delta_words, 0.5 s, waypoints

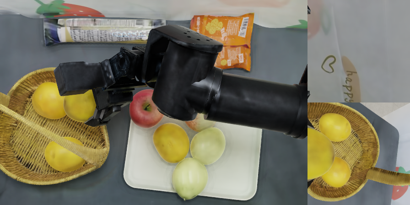R -137 775 120, -59 78 -21, -27 5 96, 71. L -329 638 278, 26 30 92, 96 2 -28, 107. Camera 912, 0 99 16, 100 0 0

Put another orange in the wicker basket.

R left 20 down 2 near 3 tipnear 1 tipleft 2 close 40
